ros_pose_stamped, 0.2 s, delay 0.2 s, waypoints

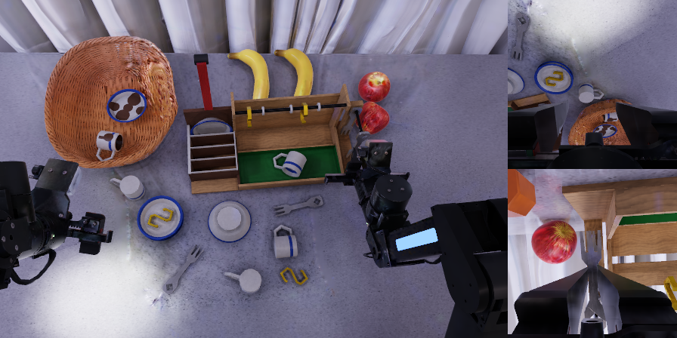R 494 -248 75, 94 -2 -34, 5 100 6, 10. L 341 289 200, 35 -2 -94, 22 97 7, 62. Camera 156 18 804, 40 -5 -92, -9 -100 1
right_pose: {position: {x: 0.4943, y: -0.2475, z: 0.0748}, orientation: {x: 0.036, y: 0.817, z: 0.012, w: 0.576}}
right_gripper: {position: 0.0096}
left_pose: {position: {x: 0.3411, y: 0.2890, z: 0.2004}, orientation: {x: 0.117, y: 0.977, z: 0.013, w: 0.178}}
left_gripper: {position: 0.0620}

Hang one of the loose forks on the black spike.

right_pose: {position: {x: 0.5024, y: -0.2462, z: 0.0748}, orientation: {x: 0.037, y: 0.816, z: 0.014, w: 0.577}}
right_gripper: {position: 0.0000}
left_pose: {position: {x: 0.3416, y: 0.2884, z: 0.2004}, orientation: {x: 0.118, y: 0.977, z: 0.014, w: 0.178}}
left_gripper: {position: 0.0625}
